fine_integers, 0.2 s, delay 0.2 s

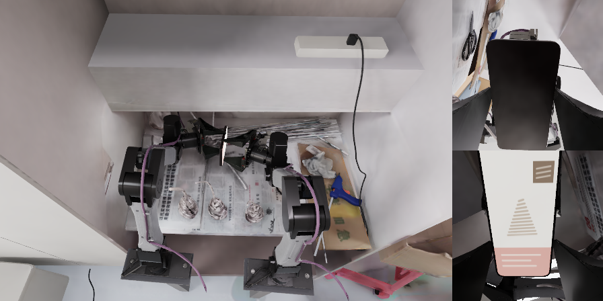R 367 4 179, 40 90 -17, -40 0 -92, 76. L 414 26 158, 35 -92 -16, 41 0 91, 76. Camera -129 -23 977, 52 3 -85, 7 -100 1
36745,381,17874,-16067,6748,-349,7603,41437,2568,15792,16073,6386,-292,7609

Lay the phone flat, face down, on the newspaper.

36583,398,17882,-16060,6690,-263,4004,41476,2579,15676,16080,6446,-253,3472
